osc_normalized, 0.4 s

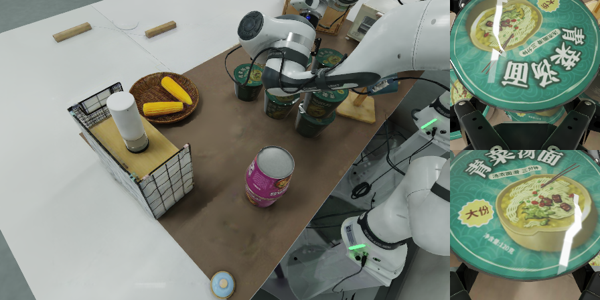R 575 160 193, -23 68 -70, 94 33 2, 88. L 562 242 191, -2 -66 -75, -100 2 1, 88. Camera 250 923 755, 34 -44 -83, -72 -69 7

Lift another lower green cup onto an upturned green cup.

[-0.031, 0.062, -0.106, -0.008, -0.006, -0.006, -1.00, -0.034, 0.058, -0.106, -0.019, 0.001, -0.005, -1.00]
